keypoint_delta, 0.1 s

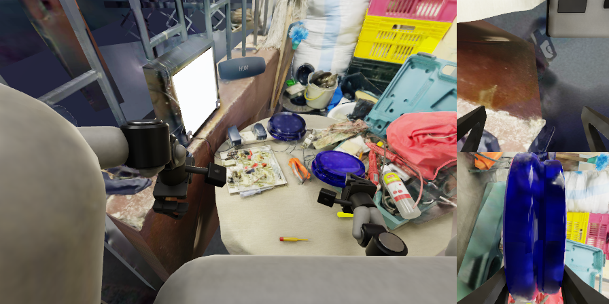R 367 578 413, 12 31 94, 2 -95 31, 44. L -117 461 282, 0 100 -2, -1 -2 -100, 89. Base. Camera 697, -1 73 68, 100 1 0

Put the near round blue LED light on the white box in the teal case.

R503500524518458512517541485 B500500500
